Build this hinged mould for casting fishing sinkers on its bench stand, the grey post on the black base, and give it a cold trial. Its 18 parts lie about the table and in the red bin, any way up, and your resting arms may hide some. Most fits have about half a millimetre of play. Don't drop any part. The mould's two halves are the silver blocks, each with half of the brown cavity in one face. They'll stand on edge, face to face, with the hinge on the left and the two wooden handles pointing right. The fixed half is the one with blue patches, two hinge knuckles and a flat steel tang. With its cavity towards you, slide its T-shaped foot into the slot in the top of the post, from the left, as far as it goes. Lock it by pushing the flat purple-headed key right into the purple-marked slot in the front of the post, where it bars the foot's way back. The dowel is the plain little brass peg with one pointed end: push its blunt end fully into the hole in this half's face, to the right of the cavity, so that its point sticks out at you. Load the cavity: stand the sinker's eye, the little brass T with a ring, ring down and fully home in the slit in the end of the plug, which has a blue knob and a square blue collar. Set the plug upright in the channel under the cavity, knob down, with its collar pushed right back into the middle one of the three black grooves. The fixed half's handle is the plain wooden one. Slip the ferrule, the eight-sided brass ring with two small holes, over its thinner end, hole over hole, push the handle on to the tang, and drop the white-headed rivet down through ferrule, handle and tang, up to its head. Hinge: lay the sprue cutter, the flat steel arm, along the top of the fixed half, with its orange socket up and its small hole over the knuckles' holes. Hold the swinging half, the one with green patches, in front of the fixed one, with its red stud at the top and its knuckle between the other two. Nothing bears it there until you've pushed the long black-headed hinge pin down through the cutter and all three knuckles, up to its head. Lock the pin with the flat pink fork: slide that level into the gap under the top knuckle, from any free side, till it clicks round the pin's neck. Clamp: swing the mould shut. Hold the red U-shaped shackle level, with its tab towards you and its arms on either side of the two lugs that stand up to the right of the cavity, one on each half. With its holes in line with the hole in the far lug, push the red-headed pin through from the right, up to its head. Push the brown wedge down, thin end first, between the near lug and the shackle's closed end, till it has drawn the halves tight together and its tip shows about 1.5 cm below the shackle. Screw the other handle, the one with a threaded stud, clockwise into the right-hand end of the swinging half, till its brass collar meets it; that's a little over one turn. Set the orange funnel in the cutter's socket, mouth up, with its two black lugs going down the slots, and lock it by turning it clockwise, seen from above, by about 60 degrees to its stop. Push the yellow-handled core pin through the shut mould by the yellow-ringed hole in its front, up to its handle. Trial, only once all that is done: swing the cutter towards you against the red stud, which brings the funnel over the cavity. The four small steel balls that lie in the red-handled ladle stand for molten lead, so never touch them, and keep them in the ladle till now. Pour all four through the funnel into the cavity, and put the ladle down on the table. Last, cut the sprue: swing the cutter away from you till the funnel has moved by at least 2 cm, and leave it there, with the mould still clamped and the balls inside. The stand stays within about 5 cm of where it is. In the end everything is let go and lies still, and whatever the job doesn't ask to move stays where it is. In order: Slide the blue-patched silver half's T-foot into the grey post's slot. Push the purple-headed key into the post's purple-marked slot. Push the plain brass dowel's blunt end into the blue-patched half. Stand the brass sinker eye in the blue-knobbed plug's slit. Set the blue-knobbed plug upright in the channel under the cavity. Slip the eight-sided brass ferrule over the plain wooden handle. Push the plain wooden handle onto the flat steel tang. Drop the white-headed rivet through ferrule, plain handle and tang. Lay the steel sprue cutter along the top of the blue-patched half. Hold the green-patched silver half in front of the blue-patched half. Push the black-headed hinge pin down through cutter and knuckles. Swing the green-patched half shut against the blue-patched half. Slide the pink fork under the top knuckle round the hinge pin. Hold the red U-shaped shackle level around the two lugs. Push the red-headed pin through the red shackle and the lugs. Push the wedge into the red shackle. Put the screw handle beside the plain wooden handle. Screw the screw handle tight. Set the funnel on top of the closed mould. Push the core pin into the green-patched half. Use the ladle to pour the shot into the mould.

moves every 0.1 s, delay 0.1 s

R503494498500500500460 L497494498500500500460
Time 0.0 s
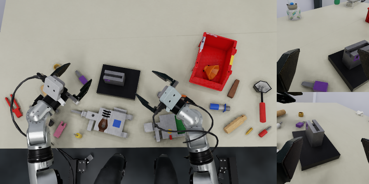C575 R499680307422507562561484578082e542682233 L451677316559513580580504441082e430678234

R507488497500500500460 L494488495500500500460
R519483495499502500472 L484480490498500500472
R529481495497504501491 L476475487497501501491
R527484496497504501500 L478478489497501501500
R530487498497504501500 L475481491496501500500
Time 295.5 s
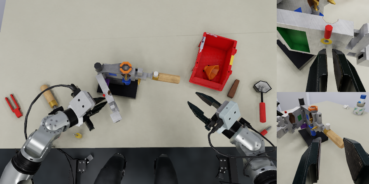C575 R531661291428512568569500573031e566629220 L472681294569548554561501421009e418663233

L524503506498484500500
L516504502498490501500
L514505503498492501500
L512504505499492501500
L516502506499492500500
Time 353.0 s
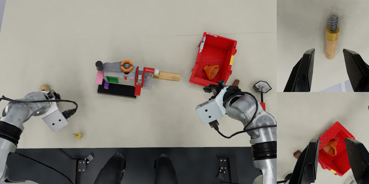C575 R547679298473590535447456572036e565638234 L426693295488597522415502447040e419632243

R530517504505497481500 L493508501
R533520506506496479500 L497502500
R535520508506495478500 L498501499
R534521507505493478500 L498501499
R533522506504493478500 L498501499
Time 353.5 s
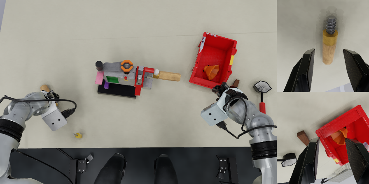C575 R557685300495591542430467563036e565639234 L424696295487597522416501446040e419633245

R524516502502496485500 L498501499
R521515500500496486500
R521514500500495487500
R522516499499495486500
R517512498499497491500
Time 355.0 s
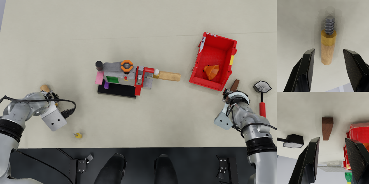C575 R572696302522587545411498546036e564643236 L423697295487597522416501446040e419633245

R505504496
R505504497
R505504497
R505503497
R503501498
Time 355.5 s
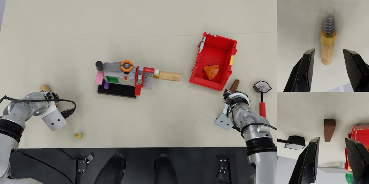C575 R572697301522587544411499546036e564643236 L423697295487597522416501446040e419633245

R502500499
hold
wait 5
R501507504
R503513507501501500500
R505516508
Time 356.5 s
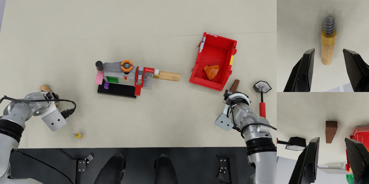C575 R573699301522587543412500547036e564644236 L423697295487597522416501446040e419633245

R505513507
R504510505
R503508504
R502507504
R501507505
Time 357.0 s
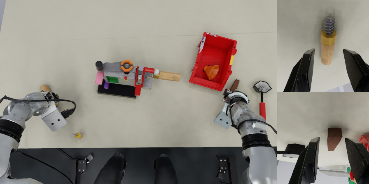C575 R575704303523587544412500548036e563647239 L423697295487597522416501446040e419633245

R501507506
R501506505
R500503504
R499500503
R498500502
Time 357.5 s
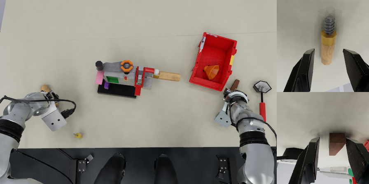C575 R576706305524587544412500548036e561649241 L423697295487597522416501446040e419633245

R497500502
R497500502
R497500502
R498500501
hold
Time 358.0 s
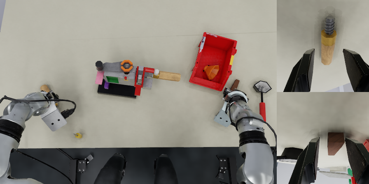C575 R576706305524587544412500548036e561649241 L423697295487597522416501446040e419633245

hold
R499500500501500501472
R499500500501500501472
R500500500501500501483
R501500499500501500490
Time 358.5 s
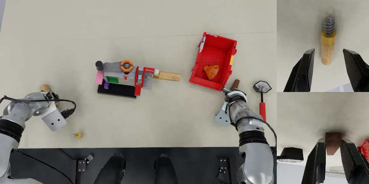C575 R576706305523587544412499548019e561649241 L423697295487597522416501446040e419633245

R502500499500501500490
R502500499500501500490
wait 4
R498477502502502501490
R496454505505504503490
R490442516510508507490
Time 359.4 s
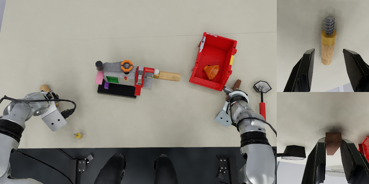C575 R577702305525586545413499550019e562648241 L423697295487597522416501446040e419633245

R483445525513511511490
R482452528513513514490
R484453527514514515490
R483456524512514516490
R484457521511514517490
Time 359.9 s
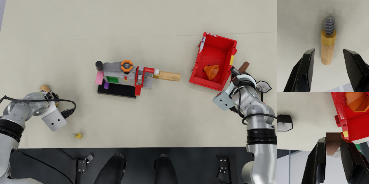C575 R572681314521581555425477562019e561642242 L423697295487597522416501446040e419633245

R482459519510513519490
R482460517509513520490
R479463514507512521490
R477465511506510522490
R474469508504508523490
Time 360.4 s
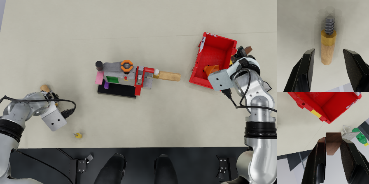C575 R566666321514578561446454570019e559639246 L423697295487597522416501446040e419633245

R472470506503507524490
R469473504501506524490
R468475503500504525490
R465479501498502525490
R465480499497501525490
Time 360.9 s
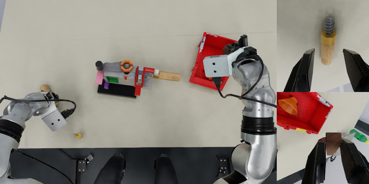C575 R556655323495578563473439574019e556637249 L423697295487597522416501446040e419633245

R463483497496500524490
R462484496495500523490
R461487494494498523490
R460488493493497523490
R460490491492497522490
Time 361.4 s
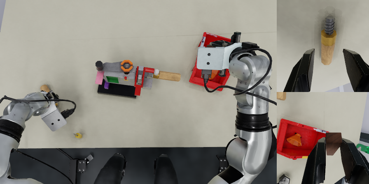C575 R541650322467576557500440580019e553636252 L423697295487597522416501446040e419633245

R460491490491496522490
R461492488490496521490
R461494486489496521490e497496502
R461496484488495519490e498496501
R462498483487495518490
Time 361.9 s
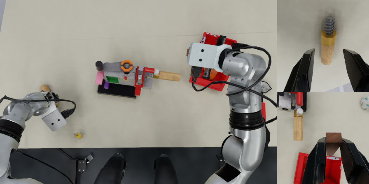C575 R527649317442568545516455588019e551636253 L423697295487597522416501446040e419633245

R462499482485494517490
R462498481485494517490
R463498479484494517490
R463497477484493516490
R463499479486493514490
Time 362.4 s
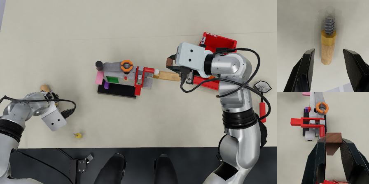C575 R512650310424559527519481596019e550637255 L423697295487597522416501446040e419633245

R467500483489494510490
R472501487491496508490e496499502
R477500490493496506490e497497502
R484500492496497503490
R486501496499498501490
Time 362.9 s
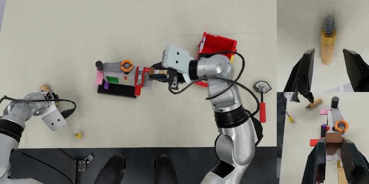C575 R502651305415550514516499599019e548639256 L423697295487597522416501446040e419633245

R486501498
R487502499
R487502499
R488503499
R488503499
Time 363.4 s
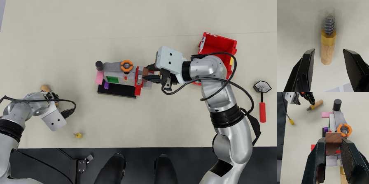C575 R498653305414550514516500599019e547639257 L423697295487597522416501446040e419633245

R489502498
R491501498
R493500498
R495499498
R495498498
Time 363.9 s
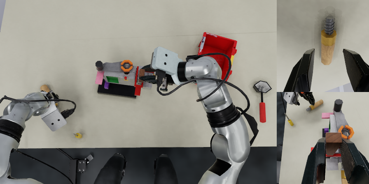C575 R496654305414550514516500599019e546640257 L423697295487597522416501446040e419633245

R495498498
R497498499
R497498500
R498498500
hold
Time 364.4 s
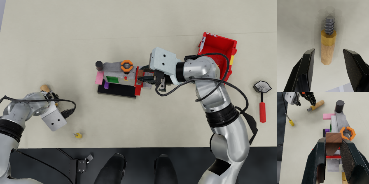C575 R495654304414550513515500599019e546640257 L423697295487597522416501446040e419633245

hold
hold
R500502501500500502490
R500505502501500503490
R500505501501500503490
R500503501
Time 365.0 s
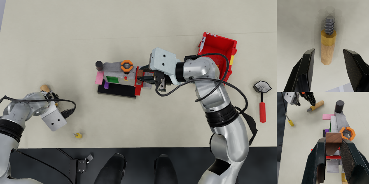C575 R495655305414549513514500599019e546641257 L423697295487597522416501446040e419633245

R499502499
R500503500
R499504499
R499502500
hold
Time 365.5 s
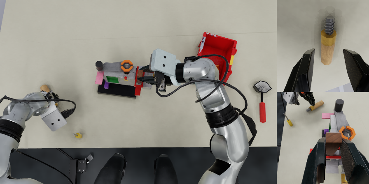C575 R495656305413548513514499599019e547642257 L423697295487597522416501446040e419633245

hold
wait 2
R500501499499500500490
R500501499498501500490
R500503499
R500504499
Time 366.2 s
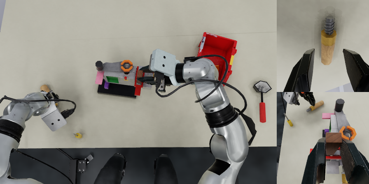C575 R495656305413548513515500599019e547642257 L423697295487597522416501446040e419633245

R499504500
R499504500
R500506500
R500508500
R500506500
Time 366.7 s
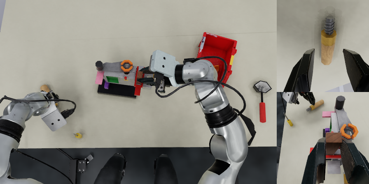C575 R494659305413547513515501599019e547644257 L423697295487597522416501446040e419633245

R499506500
R500507500
R500507500
R500507500
R499508500
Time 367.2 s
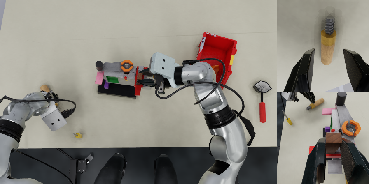C575 R494661305413547513515501599019e547645256 L423697295487597522416501446040e419633245

R499507500
R500505500
R500504501
R500504500
R500505501
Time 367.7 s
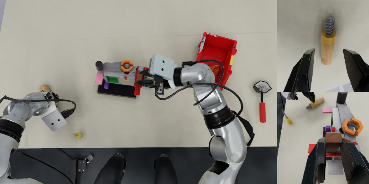C575 R494663305412547513515501599019e547646256 L423697295487597522416501446040e419633245

R500504500
R500504500
R500504500
R501504500
R500503500
R500503500
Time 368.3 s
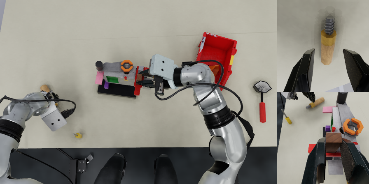C575 R494663304412547513515501599019e547647256 L423697295487597522416501446040e419633245

R501503501
R501503500
R501502500
hold
R500498500
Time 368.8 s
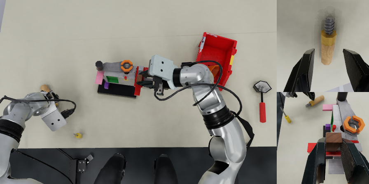C575 R494664305413548513515501599019e547647256 L423697295487597522416501446040e419633245

R500498500
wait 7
R500500501
hold
R500501500
R500502500
hold
R500502500
R500502500
R500502500
R500502500
hold
hold
hold
R500502500
R500502500
R500503500
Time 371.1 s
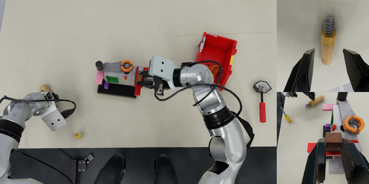C575 R494665305413547513515500599019e547647256 L423697295487597522416501446040e419633245

R500502500
hold
hold
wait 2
R500501500500500500514
R500501500500500499512
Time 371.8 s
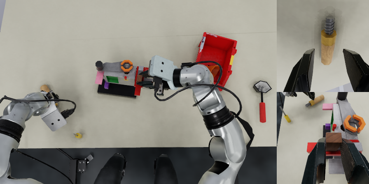C575 R494665305413547513515500599020e547648256 L423697295487597522416501446040e419633245

R500500500500500500509
hold
hold
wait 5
L500508501
L499515502
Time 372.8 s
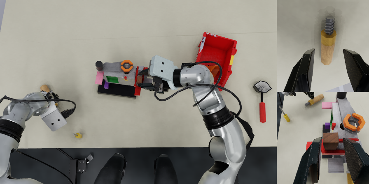C575 R494666305413548513515501599030e547648256 L423697295487597522416501446040e419633245

L498517503
L497514503
L498510503500500501500
L498509502
L498508502
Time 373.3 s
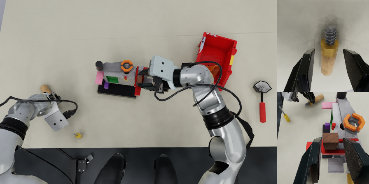C575 R494666305413548513515500599030e547648256 L423703296487597521416501446040e420636247

L497508502
L498508503
L498507503
L498504501
L498502501
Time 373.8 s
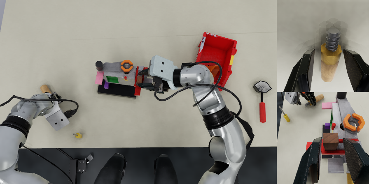C575 R494665305413548513515500599030e547648256 L422706296487597521416501446040e421637249

hold
hold
hold
hold
L500501499500500501470
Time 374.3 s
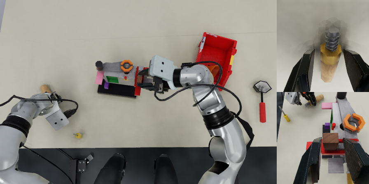C575 R494665305413548513515500599030e547648256 L422707297487597522416501445040e421638249

L500500500500500500470
L500500499500500500482
L500500499499500500487
L500500499499500500487
L500500499499500500487
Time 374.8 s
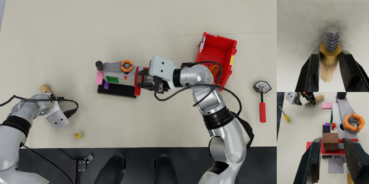C575 R494665305413548513515500599030e547648256 L422707297486597522416500445024e421638249

hold
hold
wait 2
R505497500500500500511 L507486500501503499490
R510494500500500500511 L513473501501506497490
R512493500500500500507 L516469501502507496490
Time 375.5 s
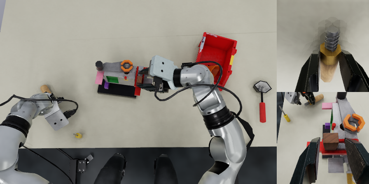C575 R494665305413548513515500599034e547648256 L422706296486597521416499446024e421637249

R516492501502500500500 L525472502503511495490
R519491501504500500500 L532474501505515494490
R516493502504500500500 L528481502504513495490
R516497505510499499500 L528480501506515496490
R517500507516498498500 L531477501507517497490
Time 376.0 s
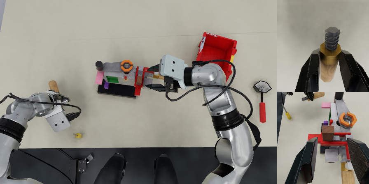C575 R500661304413547514514497599041e550645254 L431694296496597525408506460024e420632245

R519499508521497497500 L535472499509521498490
R515498506522495497500 L535472498510521499490
R512498504523494497500 L531474496510521500490
R510499502523494497500 L531474496511521501490
R509499500523493497500 L529476496511521502490
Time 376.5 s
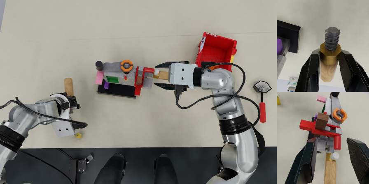C575 R506661306413546520507471595041e554648251 L443685294506594535402511487024e418629241

R507499497522493497500 L528477496511521503490
R507499497522493496500 L527480496511521503490
R507498498522494496500 L526481496511521504490
R506498500523495496500 L526482496512521504490
R507498501523497496500 L527483496512521504490
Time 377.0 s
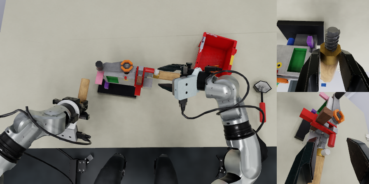C575 R509661305413543525493439579041e557651247 L455676291515588545402506521024e418627239

R506497501523498495500 L527485496511520503490
R505496501523498495500 L528486496511520503490
R504496501523498495500 L529488496510521502490
R504496501523497496500 L530489495510522502490
R503495500523497495500 L530490495510522502490
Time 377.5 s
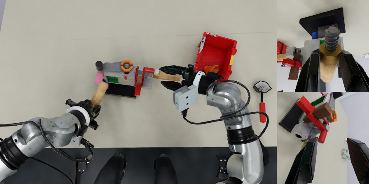C575 R510659306415539535485417554041e558653244 L466671288526582551413498549024e419626240

R503495499522497496500 L531490495510522501490
R502497498522496496500 L532491495510521501490e504504512
R501497496522495496500 L532492495510521500490e504505513
R500498495522494496500e503501496 L533492495511521500490
R500499493521494496500e503501496 L533491497512521500490
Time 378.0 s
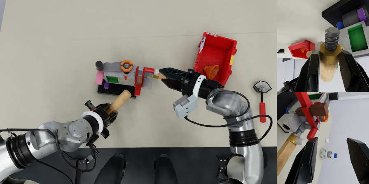C575 R509656305414531541476405522041e559655243 L479669284541577549433489573024e421627245

R500501492518494495500 L533504504509516499490
R500502491516493496500 L532515511507511499490
R500501493513494497500 L526516515505506498490
R501504491513492497500 L514507512504502498490
R503505489515491496500 L505499509504500498490
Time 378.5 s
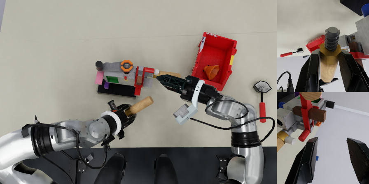C575 R508655301411526538470405493041e559656243 L492674284551573545449483585024e426630253

R503508484515488495500 L502497504
R505511482513487494500 L502497503
R506515480510486494500 L502497502
R508517479507486494500 L502497501
R508519478504486493500e502499498 L502497501
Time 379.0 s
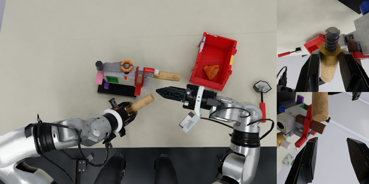C575 R508657294406524525468411467041e557658244 L492674286551572547449482584024e427631254

R509520479501487492500e507493495 L501497500
R506518485500491493500 L501498500
R497516491499494495500
R491511496499498498500
R489510498
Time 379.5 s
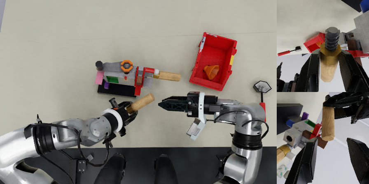C575 R509662287406531511467415460041e558657243 L493674286552571547449481584024e427631254

R490506498498499500500e504496496
R493504499e507491496
R493507498
R490506497
R492506498
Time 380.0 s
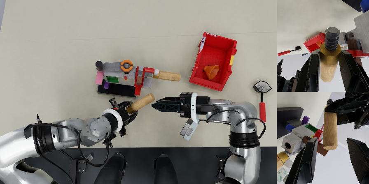C575 R505664287406532510467415460041e558657243 L493674286552571547449481584024e427631254

R495506498e503495498
R497504498e504494497
R500503499
R498501499
hold
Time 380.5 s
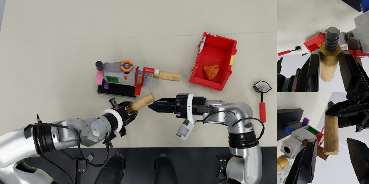C575 R503666287406533510466415460041e559656243 L493674286552571547449481584024e427631254

hold
hold
hold
R493504500
R486507500499499500500
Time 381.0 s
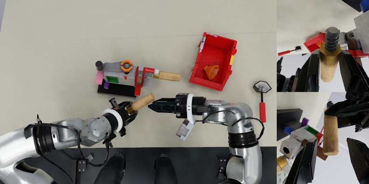C575 R503666287406532510467414460041e558656243 L493674286552571547449481584024e427631254

R482507500
R484507500
R487504500500499501500
R490502500
R492502500e500497502
